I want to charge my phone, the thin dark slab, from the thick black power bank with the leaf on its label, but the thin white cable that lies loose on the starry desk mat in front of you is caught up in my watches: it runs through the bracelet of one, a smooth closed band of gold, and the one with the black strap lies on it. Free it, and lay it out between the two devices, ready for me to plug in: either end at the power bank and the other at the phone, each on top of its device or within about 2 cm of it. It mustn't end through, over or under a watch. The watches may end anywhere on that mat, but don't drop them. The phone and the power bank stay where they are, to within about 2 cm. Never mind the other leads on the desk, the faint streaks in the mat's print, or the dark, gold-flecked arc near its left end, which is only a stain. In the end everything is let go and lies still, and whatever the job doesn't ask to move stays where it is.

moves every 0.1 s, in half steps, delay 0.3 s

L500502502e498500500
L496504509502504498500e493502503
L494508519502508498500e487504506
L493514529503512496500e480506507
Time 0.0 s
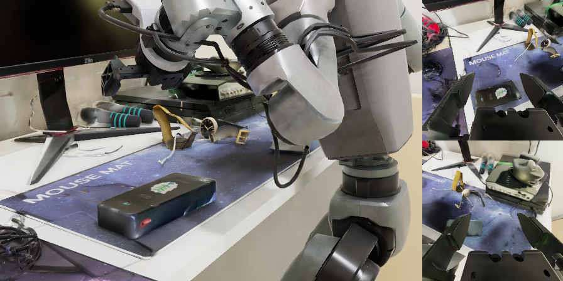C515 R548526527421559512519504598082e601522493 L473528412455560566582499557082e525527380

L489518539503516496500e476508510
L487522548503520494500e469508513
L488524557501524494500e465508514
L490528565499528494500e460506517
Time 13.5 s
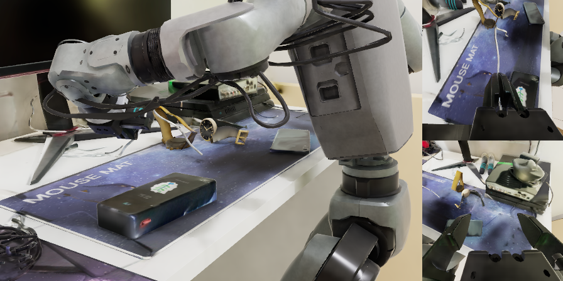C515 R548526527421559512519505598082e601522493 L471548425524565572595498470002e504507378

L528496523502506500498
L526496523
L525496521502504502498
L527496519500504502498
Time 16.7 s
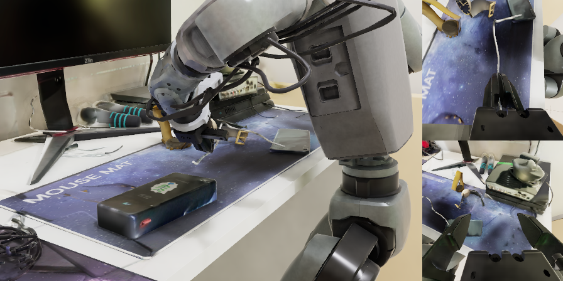C515 R548526527421559512519505598082e601522493 L498559443529574561591499458002e504504377

L504516499496498499498
L502514498
L505514497496498501498
L505514497
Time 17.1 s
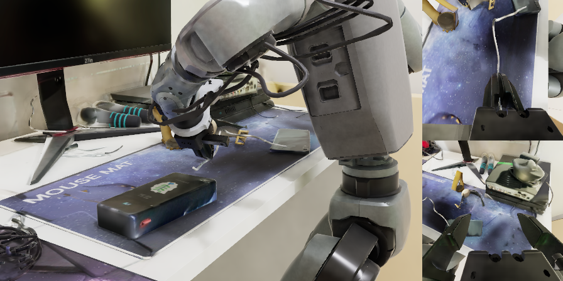C515 R548526527421559512519505598082e601522493 L498562443528576559591498459002e503505378

L504512499
L504510501
L502510500498500502498
L502510500
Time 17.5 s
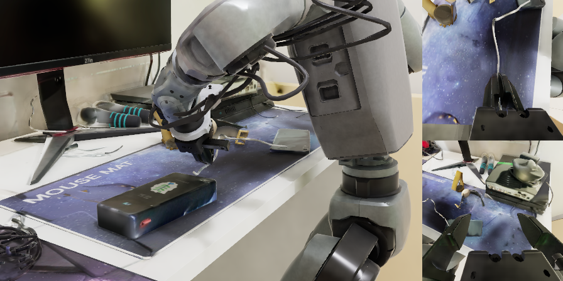C515 R548526527421559512519505598082e601522493 L498563442527577558592498461002e503506378

L504512499
L506512499498500502498
L504512501
L504510501498500502498
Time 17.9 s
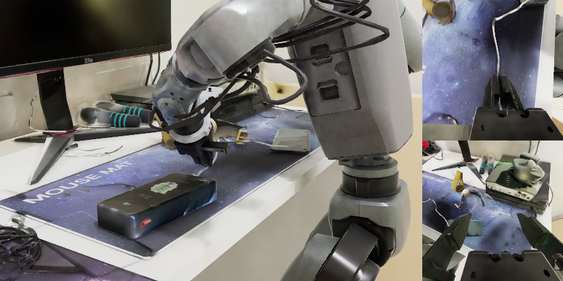C515 R548526527421559512519505598082e601522493 L498565442526578557592498461002e503507378

L504510501
L504508499
L504506499
L504502501
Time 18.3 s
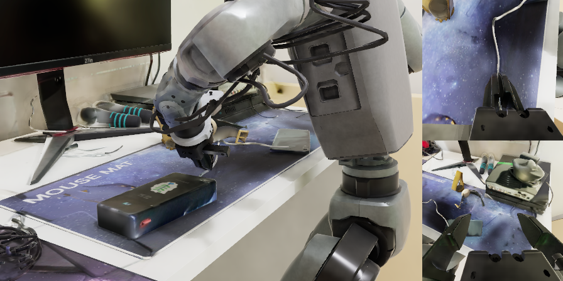C515 R548526527421559512519505598082e601522493 L498566442525579556592499461002e503508379

L504502501
L506502501
L504502501
L504502501
L504500501
hold
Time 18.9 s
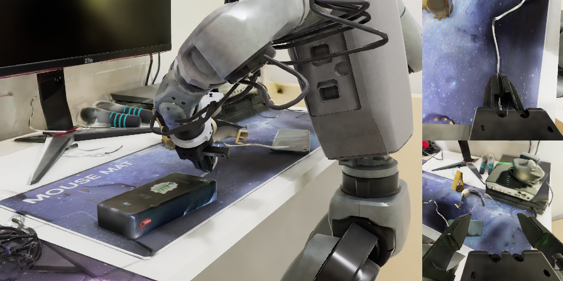C515 R548526527421559512519505598082e601522493 L498567442525579556592498461002e503508379

hold
hold
hold
L500500502498498500532
